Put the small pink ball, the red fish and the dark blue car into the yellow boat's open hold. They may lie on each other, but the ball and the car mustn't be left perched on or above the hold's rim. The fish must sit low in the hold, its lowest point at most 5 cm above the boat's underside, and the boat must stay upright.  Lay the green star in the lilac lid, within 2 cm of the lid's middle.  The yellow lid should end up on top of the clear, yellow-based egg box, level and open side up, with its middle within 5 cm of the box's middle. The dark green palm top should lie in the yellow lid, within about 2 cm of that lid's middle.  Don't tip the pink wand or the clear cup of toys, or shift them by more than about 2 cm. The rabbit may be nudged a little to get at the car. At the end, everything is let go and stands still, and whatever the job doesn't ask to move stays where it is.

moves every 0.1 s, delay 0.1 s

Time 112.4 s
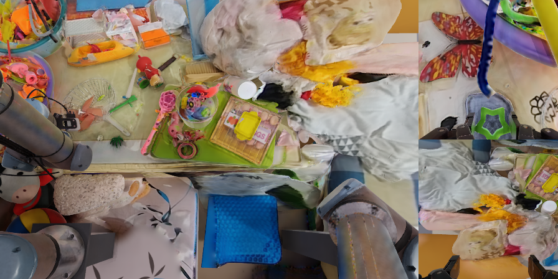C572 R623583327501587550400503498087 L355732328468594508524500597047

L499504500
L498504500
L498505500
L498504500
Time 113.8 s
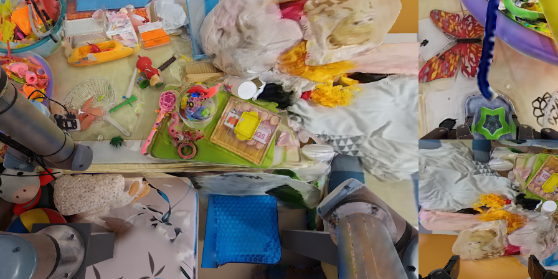C572 R623583327501587550400503498087 L355734328468594508524500597049

L500499500500500500505
hold
hold
hold
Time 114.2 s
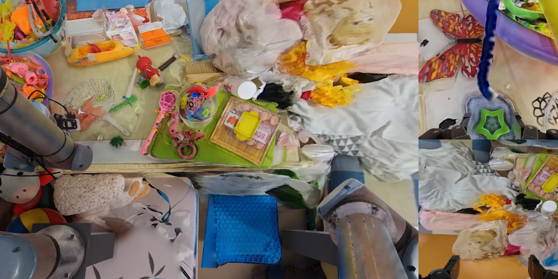C572 R623583327501587550400503498087 L355734328468594508524500597056

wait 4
L508478498
L516454496
L526443496
L533439496
L528455497
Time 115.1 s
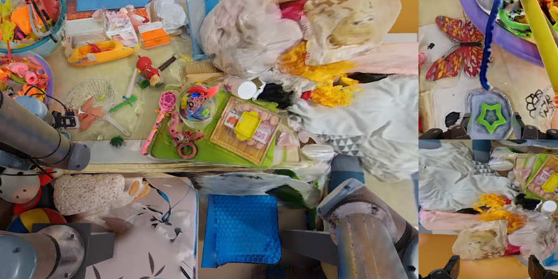C572 R623583327501587550400503498087 L359724327468595508524500597056

L520470498
L511484498
L506492499
L503496500
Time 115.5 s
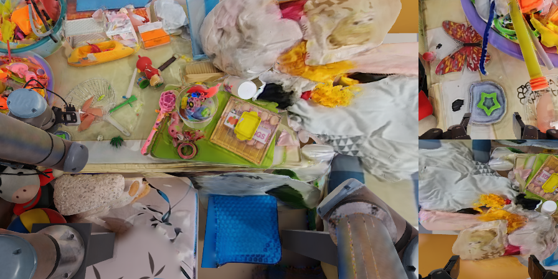C572 R623583327501587550400503498087 L364716327468594508524500597056

L501498500
hold
hold
hold
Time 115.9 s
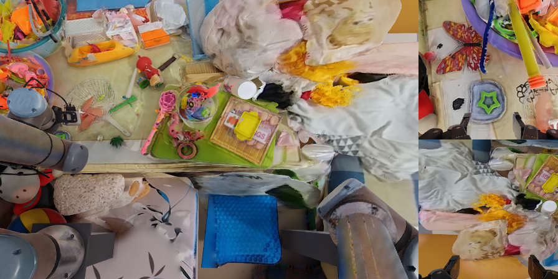C572 R623583327501587550400503498087 L364716327468594508524500597056

hold
L500501500
L502502500500498499500
L504502501501495498500
L507503501502492497500
L511504502504488496500
L514505502505485496500
L517506503506482495500
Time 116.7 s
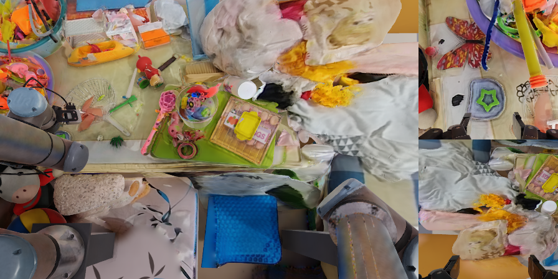C572 R623583327501587550400503498087 L365716327469595507518498598056

L520507503506479494500
L523507503507476493500
L525508503507473492500
L528508503507470492500
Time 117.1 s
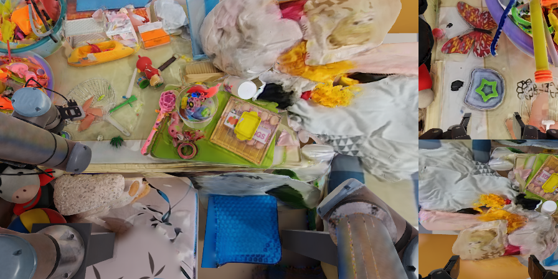C572 R623583327501587550400503498087 L370718328472596508501492600056

L530509503508468491500
L531509503507466491500
L533510502507464491500
L534510502507462491500
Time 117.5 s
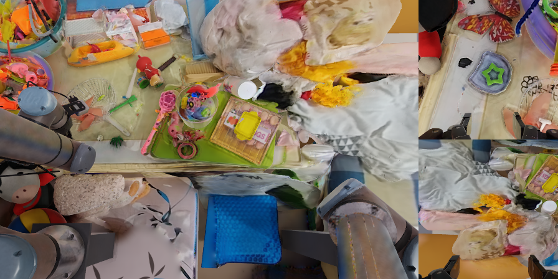C572 R623583327501587550400503498087 L376720328477597507474487596056

L535510502506461491500
L535510501506460490500
L536509500505460490500
L536509500505460491500
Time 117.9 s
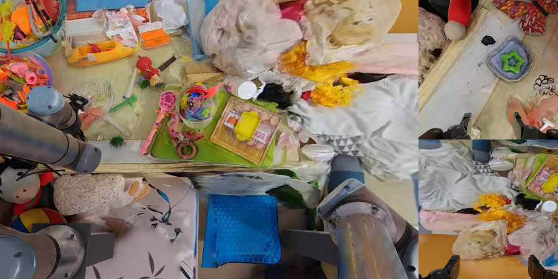C572 R623583327501587550400503498087 L386723329483598506441485579056

L536509499504460491500
L535509498503460491500
L535509498502460492500
L534508497502461492500
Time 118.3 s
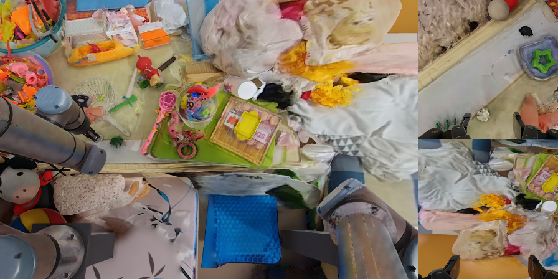C572 R623583327501587550400503498087 L394725329489599505417488554056

L533508497501462492500
L531507496500463493500
L530507496500465493500
L528506496499467494500
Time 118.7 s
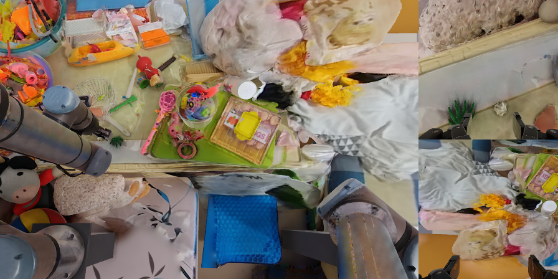C572 R623583327501587550400503498087 L402726328494600503404493525056

L526506496499470495500
L524505496499472495500
L521505496499475496500
L519504496499478497500
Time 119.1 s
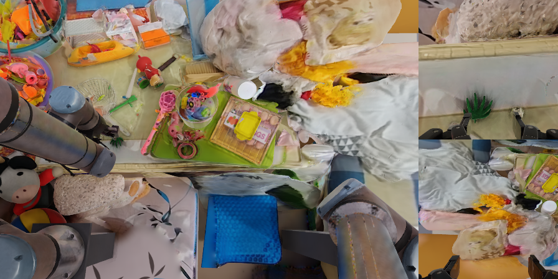C572 R623583327501587550400503498087 L407728327497600501400497503056

L516503496499482497500
L513502497499486498500
L509502498499490498500
L506501499499494499500
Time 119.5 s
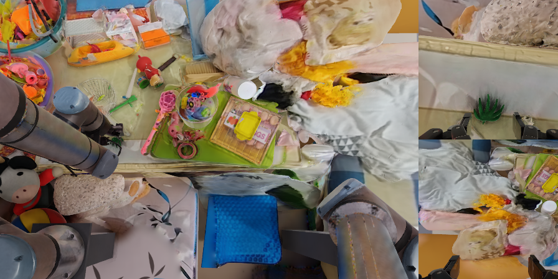C572 R623583327501587550400503498087 L411728326499600500401499486056

L504501499499496499500
L502501500
hold
hold
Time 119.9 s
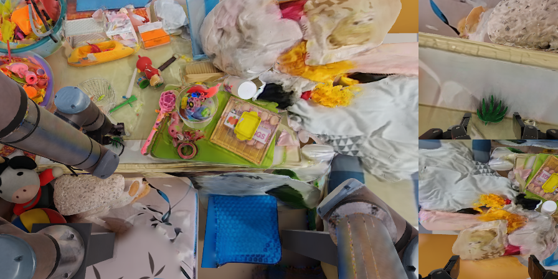C572 R623583327501587550400503498087 L412729326500600500401500483056

hold
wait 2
L500504499500504500510
L499507498500507500510
L499509497501510500510
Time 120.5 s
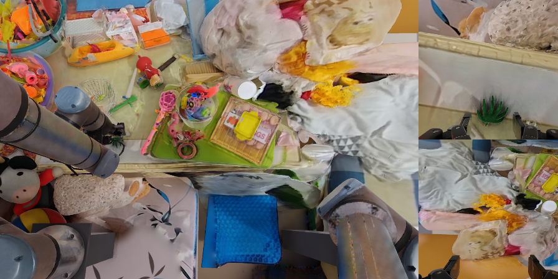C572 R623583327501587550400503498087 L412729326500600499401500483056

L499511498501509500509
L499511498501506500500
L499511499500504500500
L500510499
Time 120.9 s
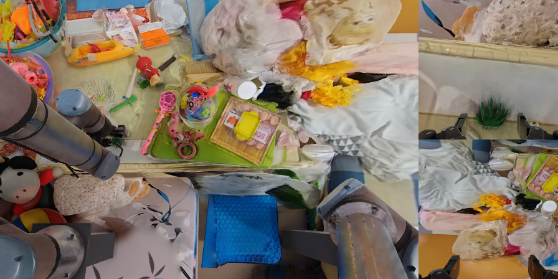C572 R623583327501587550400503498087 L412732326500600500400500490066

L500509500
L500509500
L500508501
L500507501
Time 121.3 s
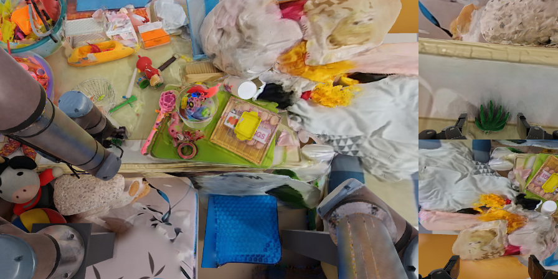C572 R623583327501587550400503498087 L412734325500600499400500491066

L500506501
L500505500
L500505500
L500505500
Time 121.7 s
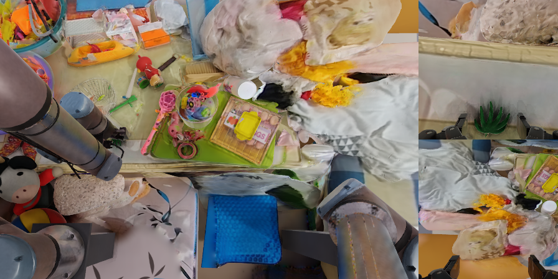C572 R623583327501587550400503498087 L412736325500600499400500491066

L501504500
L501504501
L501504501
L501504501
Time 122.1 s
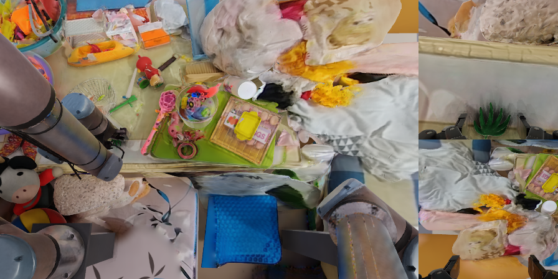C572 R623583327501587550400503498087 L412737325500600499400500491066

L501504501
L500504500
L500504500
L500504500
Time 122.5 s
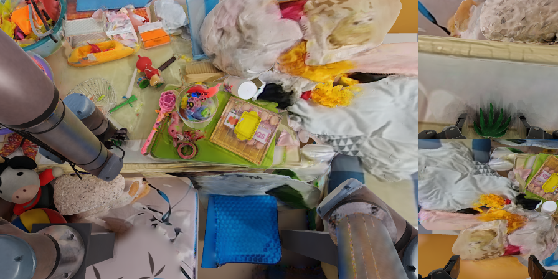C572 R623583327501587550400503498087 L412738326500600499400500491066

L500503500
L501502500
hold
hold
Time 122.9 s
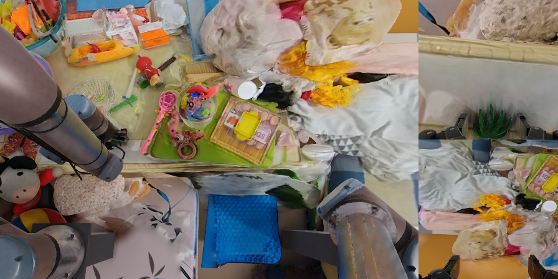C572 R623583327501587550400503498087 L412739325500600499400500491066

hold
hold
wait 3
L499500500500500501460
L499500500500500501460
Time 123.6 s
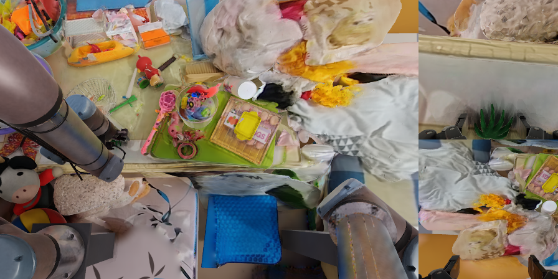C572 R623583327501587550400503498087 L412739326500600500400500491066

L499500500500500500460
hold
L500500500500500500460
L500500500500500500460
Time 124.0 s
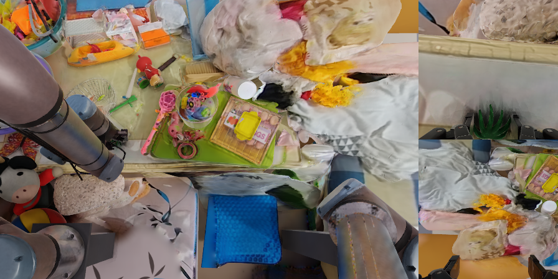C572 R623583327501587550400503498087 L412739325500600500400500491051

L500500500500500500460
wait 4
L500482500
L500465500
L512448491
L523436481
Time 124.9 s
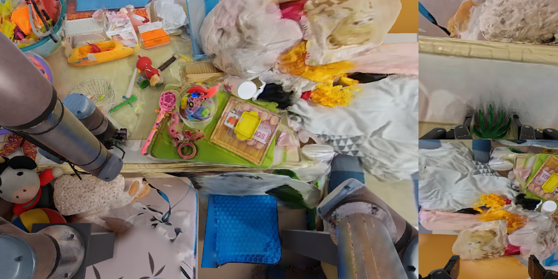C572 R623583327501587550400503498087 L412734325500600500400500491051

L534430471
L541427464
L533445470
L535444468
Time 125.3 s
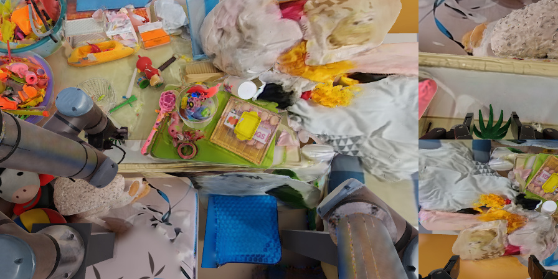C572 R623583327501587550400503498087 L420717319500600500400500492051

L536443467
L541437464
L544432461
L534447469
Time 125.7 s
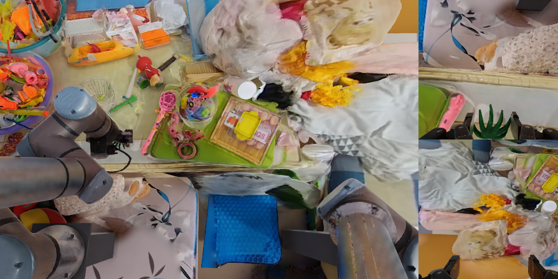C572 R623583327501587550400503498087 L429703311500600500400500491051

L535445468
L536443467
L529454474
L521467482
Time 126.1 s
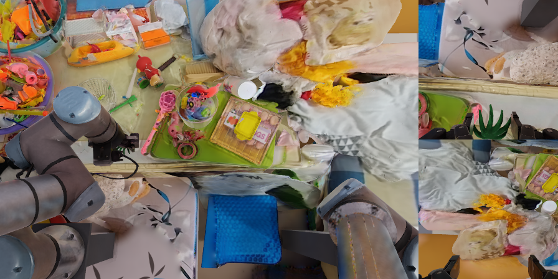C572 R623583327501587550400503498087 L437692305500600500400500491051

L512480489
L506490494
L503495497
L502497499
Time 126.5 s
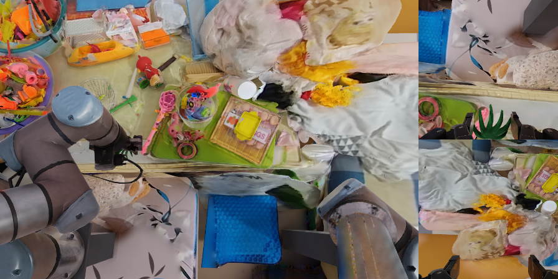C572 R623583327501587550400503498087 L440685301500600500400500491051

hold
hold
hold
hold
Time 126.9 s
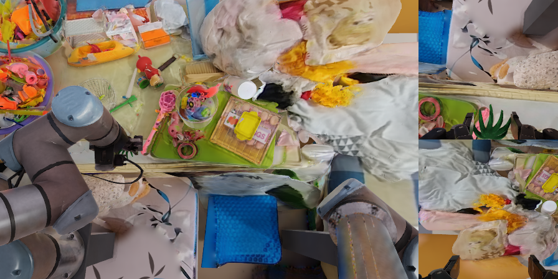C572 R623583327501587550400503498087 L441685301500600500400500491051

hold
L501501501
L505500503500503500490
L511499506500507500490
L518498510500512500490
L527496515500517500490
L535496519500522500490
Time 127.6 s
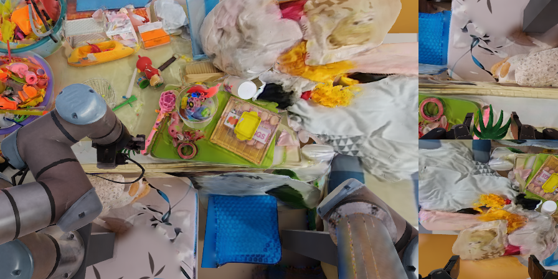C572 R623583327501587550400503498087 L444684303500600500400500498051

L543495522500526500490
L550496525500531500490
L557497528500535500490
L563499530500538500490
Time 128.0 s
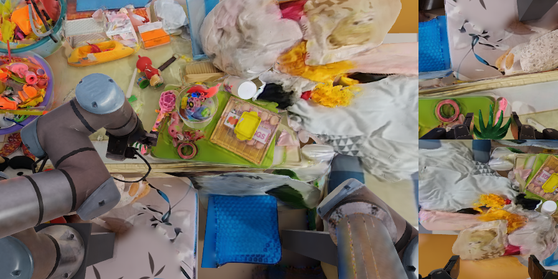C572 R623583327501587550400503498087 L455683308500600500402500520051

L568501532501541500490
L573504533501544500490
L577507533501546500490
L580510533500548500490
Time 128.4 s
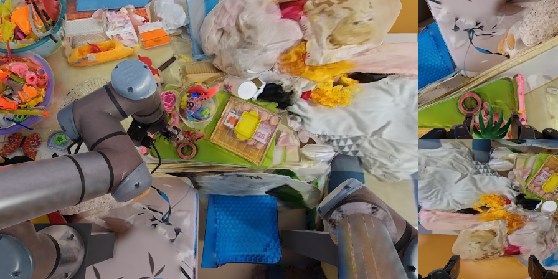C572 R623583327501587550400503498087 L469683315500600500412500548051

L582514532500550500490
L583517531500551500490
L583521529500551500490
L583524527500551500490
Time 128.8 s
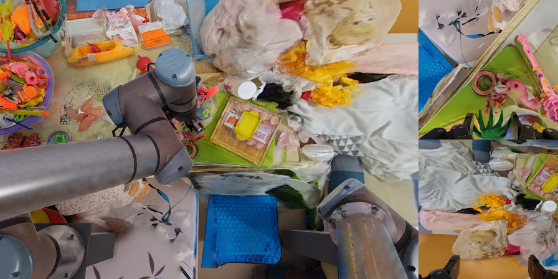C572 R623583327501587550400503498087 L491686324501600500443500582051

L581527525500550501490
L578530523500549501490
L575532520500547501490
L571534518500546500490
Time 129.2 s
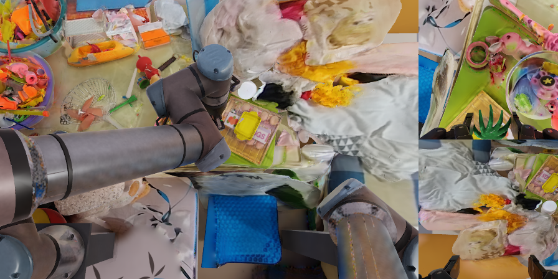C572 R623583327501587550400503498087 L510693331500600500482500598051

L566534515500543500490
L561534513500541500490
L555533510500537500490
L549531508500534501490
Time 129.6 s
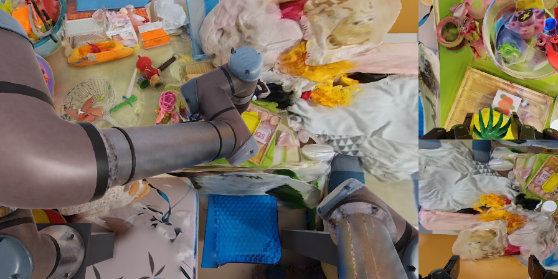C572 R623583327501587550400503498087 L526701335500600500517500599051

L542528506500529501490
L535524505500525501490
L527520503500520500490
L519515502500514500490
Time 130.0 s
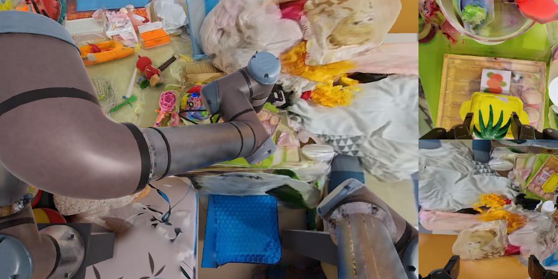C572 R623583327501587550400503498087 L536707336500600500540500592051

L512510501500509500490
L507506500500505500490
L504503500
L502502500
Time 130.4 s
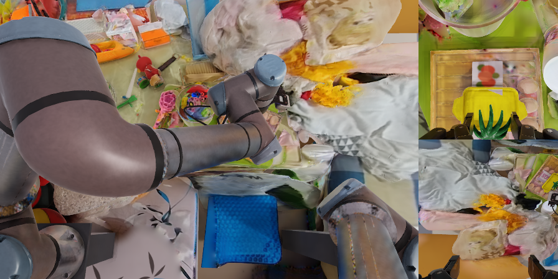C572 R623583327501587550400503498087 L539709337500600500546500589051

hold
hold
hold
hold
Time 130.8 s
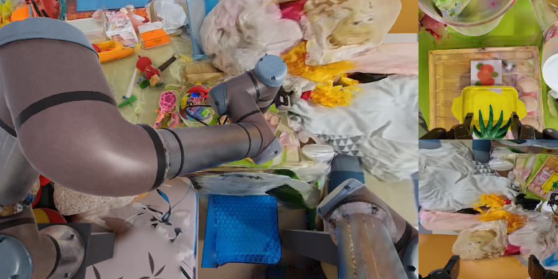C572 R623583327501587550400503498087 L539709337500600500547500588051

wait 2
L499504500
L499508499
L499512499
L498514499
L498515499
L498515499
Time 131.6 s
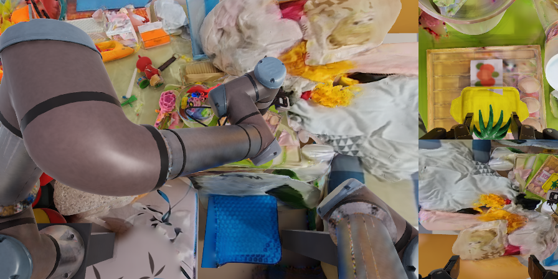C572 R623583327501587550400503498087 L539712337500600500547500588051

L498514500
L498513500500501500490
L499512500
L499510500
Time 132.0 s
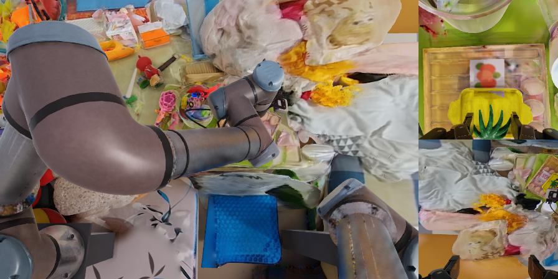C572 R623583327501587550400503498087 L539715337500600500547500588051

L499509500
L499508500
L498508500
L498507500
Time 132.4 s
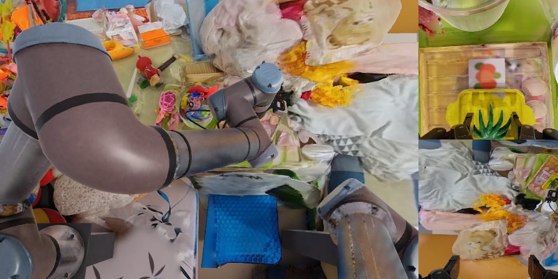C572 R623583327501587550400503498087 L539717337500600500548500588051

L498507500
L499506500
L499506500
L499505500
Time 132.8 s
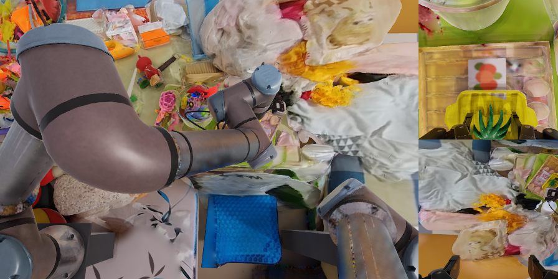C572 R623583327501587550400503498087 L538719336500600500548500588051

L499505500
L499505500
L499505500
L499505500
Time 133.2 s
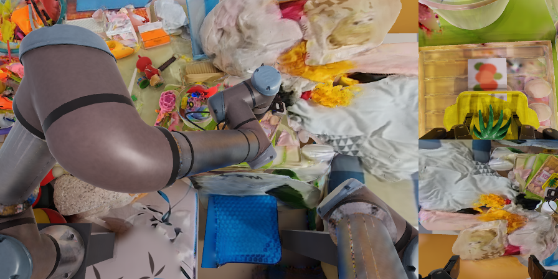C572 R623583327501587550400503498087 L538720336500600500548500588051

L499505500
L499504500
L499504500
L499504500
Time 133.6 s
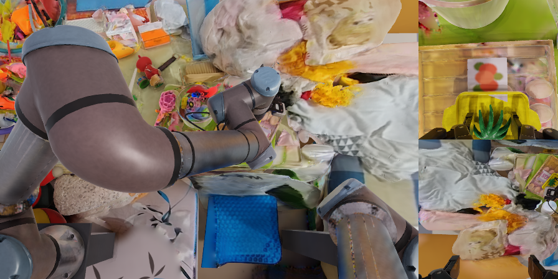C572 R623583327501587550400503498087 L538721336500600500548500588051

L499503500
L499502500
L498502500
L498502499
L498502499
L498502499
L498501499
L498501499
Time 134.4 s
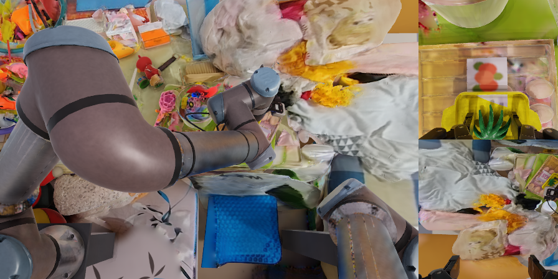C572 R623583327501587550400503498087 L539721337501600500548500588051

L498501499500500501514
L498501500500500501509
L498501500500500501509
L498501500500500501509
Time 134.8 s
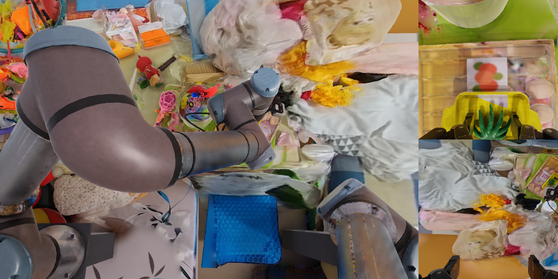C572 R623583327501587550400503498087 L538721336500600500548500588055

hold
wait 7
L500476499
L500451499
L501427500
